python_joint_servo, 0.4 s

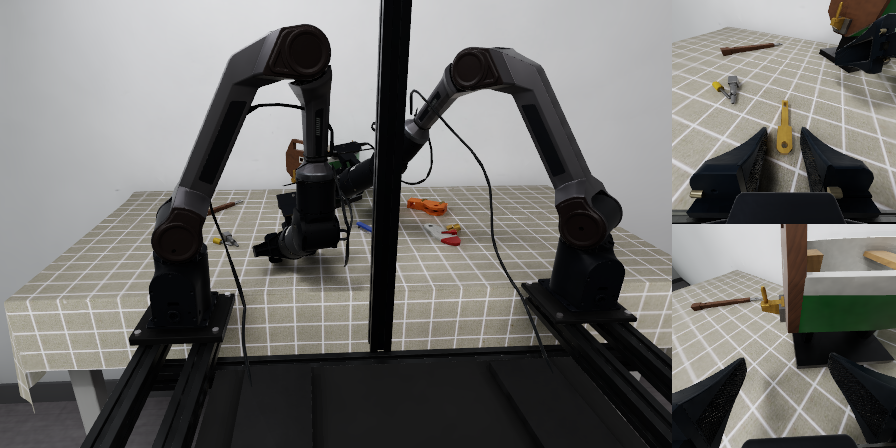R joints 41 126 -69 0 -20 0, 415 77 54, 63 57 -52, 67 -74 0, 100. L joints -77 118 -25 -94 -60 -5, 225 166 12, 82 27 -50, 33 -94 4, 40. Camera -560 126 375, 92 -8 -37, -8 -100 0
right.servo_j([0.716, 2.198, -1.208, 0.002, -0.355, 0.000])
right.gripper.move(0.100)
left.servo_j([-1.336, 2.063, -0.428, -1.640, -1.050, -0.093])
left.gripper.move(0.040)

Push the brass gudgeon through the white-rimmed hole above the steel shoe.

left.servo_j([-1.333, 2.069, -0.428, -1.633, -1.051, -0.093])
left.gripper.move(0.000)
